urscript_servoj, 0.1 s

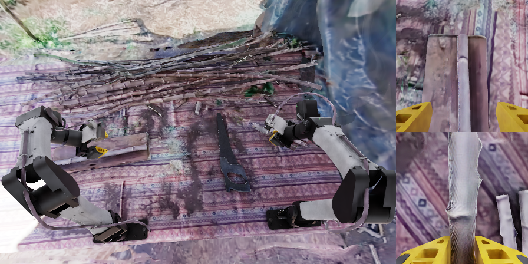R joints -5 88 56 -43 -19 -57, 315 -301 77, 27 32 -91, 81 -58 4, 18. L joints 26 108 89 -88 39 115, 308 370 139, 7 -66 -75, -99 -13 2, 55. Camera 4 36 872, 41 -3 -91, -7 -100 0
servoj([-0.0890, 1.5403, 0.9835, -0.7576, -0.3403, -1.0008]) # right
rq_move(205) # right
servoj([0.4599, 1.8841, 1.5482, -1.5415, 0.6723, 2.0123]) # left
rq_move(106) # left

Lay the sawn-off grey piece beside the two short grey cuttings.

servoj([-0.2000, 1.6105, 0.9585, -0.7601, -0.4042, -1.1650]) # right
rq_move(255) # right
servoj([0.4604, 1.8814, 1.5491, -1.5461, 0.6803, 2.0129]) # left
rq_move(107) # left
